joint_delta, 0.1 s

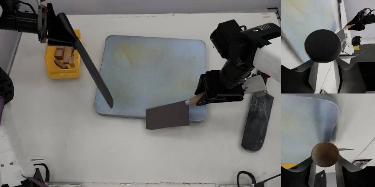R joints 19 96 76 -70 -6 110, 274 -150 144, -5 11 -99, -100 -6 4, 33. L joints 11 135 131 -89 69 31, 439 242 208, 15 -92 -37, -31 -39 86, 31. Camera 1 8 736, 43 3 -90, 1 -100 -3

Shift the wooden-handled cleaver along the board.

R480495436575527463467 L449504504540500451469
